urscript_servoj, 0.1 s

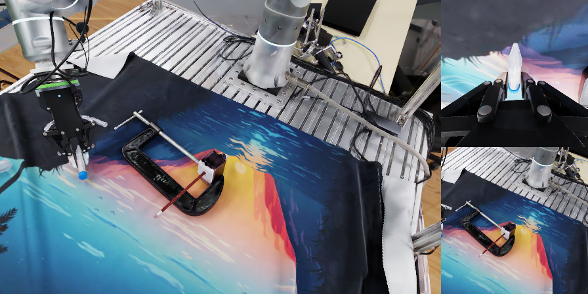R joints -32 -44 -1 89 52 36 61, 613 -244 28, 40 50 -77, -79 61 -1, 15. Camera 852 202 695, -57 -21 -79, -49 87 12
servoj([-0.5536, -0.7740, -0.0104, 1.5583, 0.9055, 0.6227, 1.0642])
rq_move(213)

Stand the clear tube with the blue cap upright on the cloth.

servoj([-0.5614, -0.7522, -0.0053, 1.5629, 0.8960, 0.6118, 1.0271])
rq_move(255)
